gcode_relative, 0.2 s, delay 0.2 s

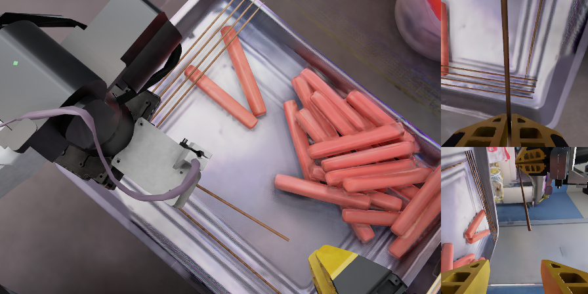R 232 -75 379, 37 93 -1, 5 0 100, 39. L 253 167 391, 12 -3 -99, -99 10 -13, 1. Camera 146 2 1001, 23 11 -97, 43 -90 0

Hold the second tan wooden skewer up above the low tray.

T1 G91 G1 X0.3 Y0.1 Z0.0 A0.1 B0.2 C-0.2 S39.8
T2 G91 G1 X0.0 Y0.4 Z0.0 A-0.1 B-0.4 C0.0 S0.0
